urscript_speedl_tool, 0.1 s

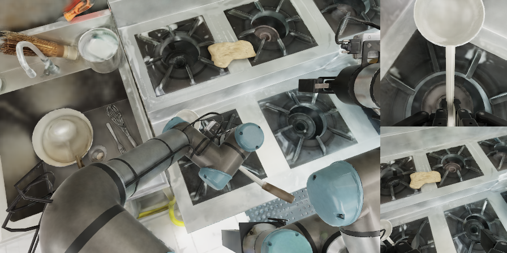R 312 546 309, -2 86 50, 100 0 4, 88. L 101 952 269, -20 96 17, 66 0 75, 11. Camera 1318, 1 94 35, 100 -1 0

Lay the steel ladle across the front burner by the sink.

speedl(in_tool([0.000, 0.000, 0.000, 0.00, 0.00, 0.00]), a=5) # right
rq_move(0) # right
speedl(in_tool([-0.012, -0.001, 0.040, 0.00, 0.00, 0.00]), a=5) # left
rq_move(255) # left
